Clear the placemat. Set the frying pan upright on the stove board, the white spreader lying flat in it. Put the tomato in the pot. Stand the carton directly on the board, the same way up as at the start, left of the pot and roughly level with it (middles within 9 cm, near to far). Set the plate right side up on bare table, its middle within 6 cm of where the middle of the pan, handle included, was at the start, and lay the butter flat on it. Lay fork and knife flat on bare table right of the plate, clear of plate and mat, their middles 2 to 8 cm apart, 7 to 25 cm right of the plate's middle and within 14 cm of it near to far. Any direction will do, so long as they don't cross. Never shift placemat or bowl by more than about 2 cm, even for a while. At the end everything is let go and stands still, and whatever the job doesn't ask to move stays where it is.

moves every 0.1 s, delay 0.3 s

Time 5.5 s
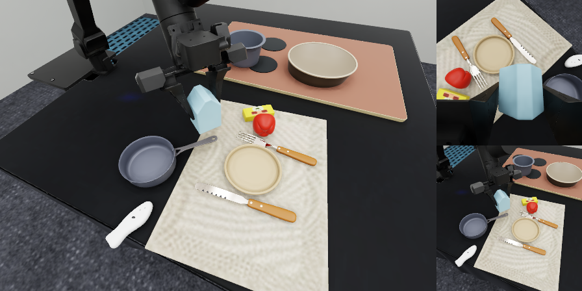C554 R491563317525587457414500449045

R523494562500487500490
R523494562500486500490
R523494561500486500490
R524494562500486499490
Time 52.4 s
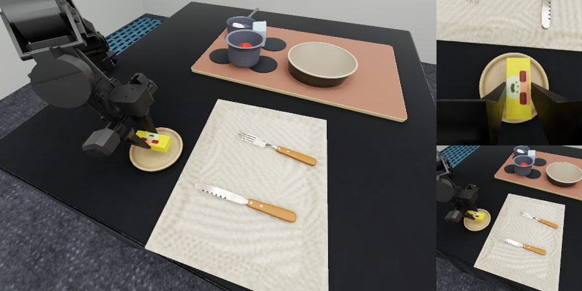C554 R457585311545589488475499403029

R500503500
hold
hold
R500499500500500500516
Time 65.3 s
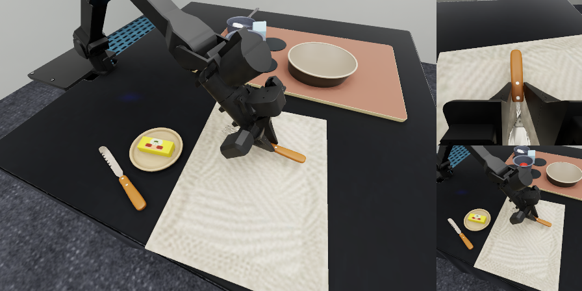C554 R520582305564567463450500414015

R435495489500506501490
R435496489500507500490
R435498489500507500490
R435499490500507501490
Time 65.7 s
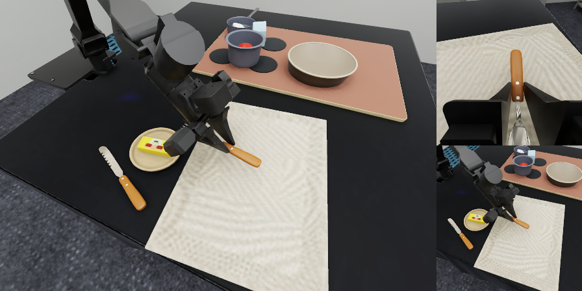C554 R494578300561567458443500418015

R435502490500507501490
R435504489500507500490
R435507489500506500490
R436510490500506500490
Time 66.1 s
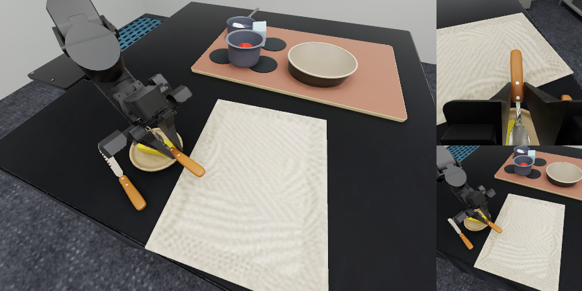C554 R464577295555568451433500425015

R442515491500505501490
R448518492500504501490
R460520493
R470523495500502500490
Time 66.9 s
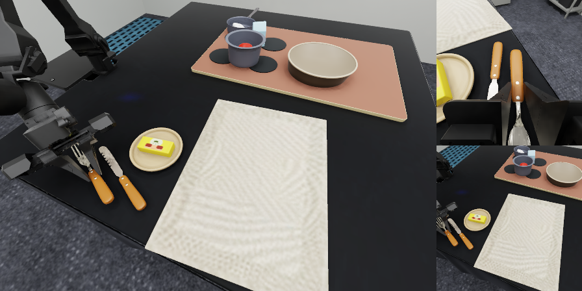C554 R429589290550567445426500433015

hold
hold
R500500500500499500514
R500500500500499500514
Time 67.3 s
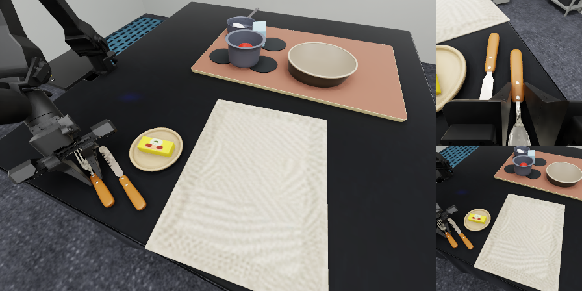C554 R429591290550567445426500433015

R500492500500500500513
R501485501
R501474504
R501468506
R503461509
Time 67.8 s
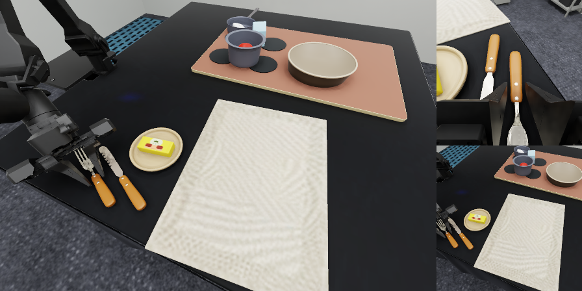C554 R429588290550567446426500432027

R505456511
R505458512
R504461511
R503469509
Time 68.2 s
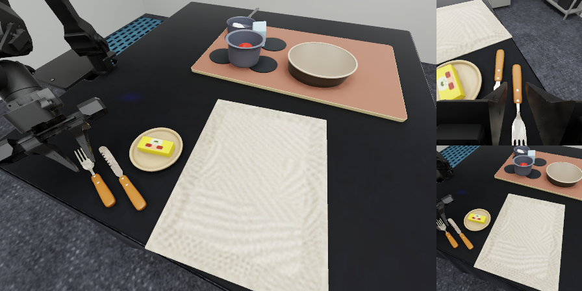C554 R430573293550567446426500432027

R503473508
R501485505
R500496502
hold
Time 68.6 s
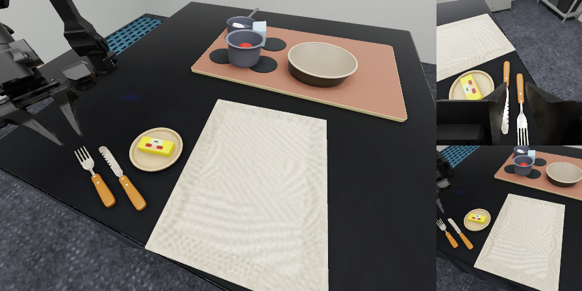C554 R432560296550567446426500432027

hold
hold
hold
hold
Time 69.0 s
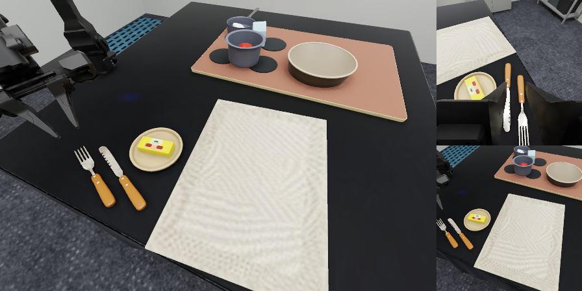C554 R432559297550567446426500432027

hold
hold
hold
hold
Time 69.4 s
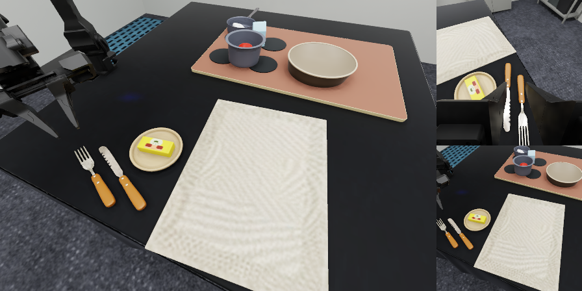C554 R432559297550567446426500432027

hold
hold
hold
hold
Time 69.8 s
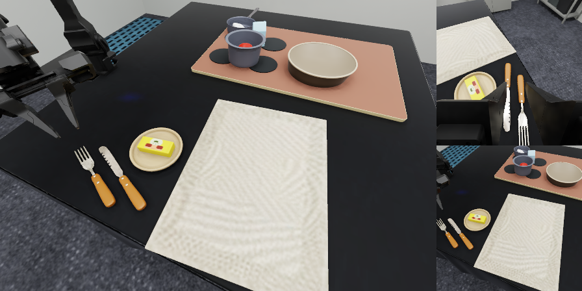C554 R432559297550567446426500432027

hold
hold
hold
hold
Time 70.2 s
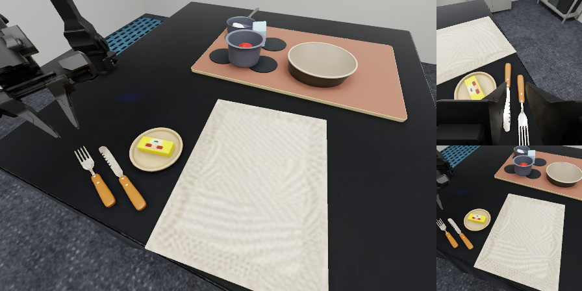C554 R432559297550567446426500432027

done
